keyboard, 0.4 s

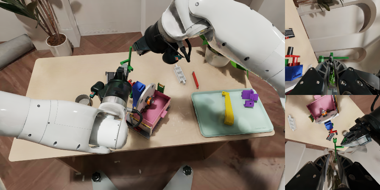R -4 424 443, -44 82 37, -80 -17 -57, 16. L -56 490 423, 15 10 98, 13 -99 8, 6. Camera 816, 0 85 53, 100 0 0

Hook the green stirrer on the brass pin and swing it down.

R> a1 s1 x1 L> d8 f9 s1 i1 e2 j2 x6
